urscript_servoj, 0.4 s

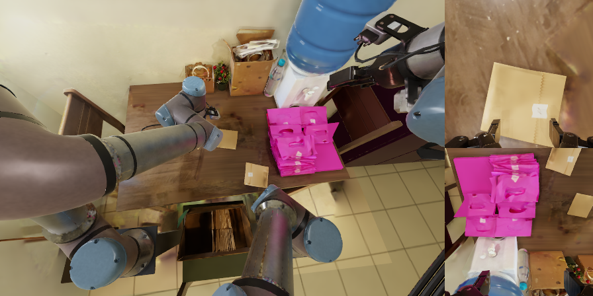R joints 46 -127 110 -95 -71 -40, 372 -367 443, 49 -2 -87, 0 100 -2, 88. L joints 47 -68 111 -130 -90 66, 474 49 31, -6 4 -100, 95 -30 -7, 63. Camera 71 -7 769, 40 -7 -91, -9 -100 3
servoj([0.7943, -2.2244, 1.9201, -1.6565, -1.2378, -0.7010]) # right
rq_move(0) # right
servoj([0.8222, -1.1841, 1.9436, -2.2611, -1.5783, 1.1440]) # left
rq_move(73) # left

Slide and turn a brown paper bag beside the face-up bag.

servoj([0.7206, -1.2157, 2.0223, -2.3774, -1.5620, 1.2273]) # left
rq_move(75) # left
